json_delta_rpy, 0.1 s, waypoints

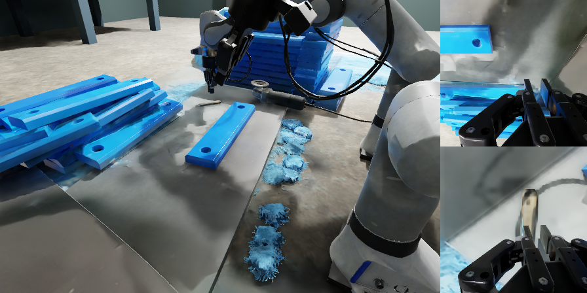R 765 -262 75, -1 0 -100, -83 56 1, 18. L 360 292 349, 41 4 -91, -16 99 -2, 17. Camera 94 724 501, 45 -72 -54, -85 -53 0

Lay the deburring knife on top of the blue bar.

{"right": {"position": {"x": 2.7, "y": 1.7, "z": -32.8}, "rotation": {"roll": -0.3, "pitch": -0.2, "yaw": 0.1}, "grip": 0.52}, "left": {"position": {"x": -0.5, "y": -0.1, "z": 0.4}, "rotation": {"roll": -0.1, "pitch": 0.3, "yaw": -0.2}, "grip": 0.77}}
